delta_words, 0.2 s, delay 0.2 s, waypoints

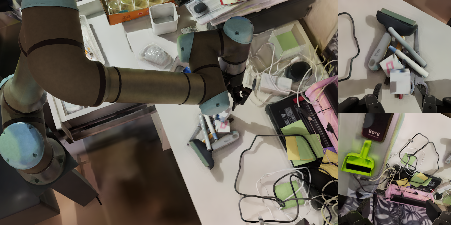R 326 938 26, 35 88 32, -65 -1 76, 88. L 177 1279 462, -1 95 -30, -85 16 51, 57. Camera 1371, 0 95 32, 100 0 0

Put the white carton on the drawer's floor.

L down 30 near 5 tipright 1 close 1
